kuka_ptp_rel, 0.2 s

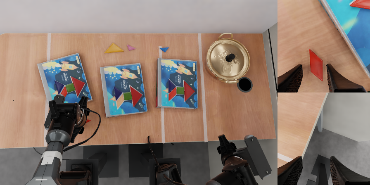R joints -71 62 -34 0 47 -1, 80 -354 103, 13 -33 -93, -93 -37 0, 43. L joints -1 81 -35 1 49 -75, 194 159 20, -3 0 -100, 96 -26 -2, 39. Camera 146 5 853, 19 -7 -98, 1 -100 7

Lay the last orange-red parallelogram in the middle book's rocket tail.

R: GRIP(43.3)
L: PTP_REL {A1 -0.26, A2 0.36, A3 0.32, A4 0.01, A5 -0.70, A6 -0.27}
L: GRIP(37.7)
